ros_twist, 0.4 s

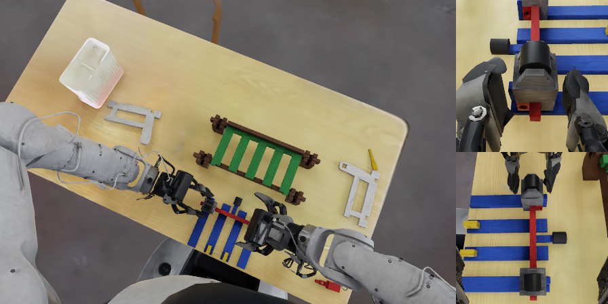R 245 15 142, 0 86 -50, 100 0 0, 119. L 241 122 48, 1 -97 -26, -100 -2 0, 45. Camera 204 42 920, 22 9 -97, 39 -92 0

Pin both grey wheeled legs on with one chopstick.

right_twist: {linear: {x: 0.000, y: 0.000, z: 0.000}, angular: {x: 0.00, y: 0.00, z: 0.00}}
right_gripper: {position: 0.120}
left_twist: {linear: {x: -0.001, y: 0.021, z: 0.004}, angular: {x: 0.00, y: 0.00, z: 0.00}}
left_gripper: {position: 0.052}
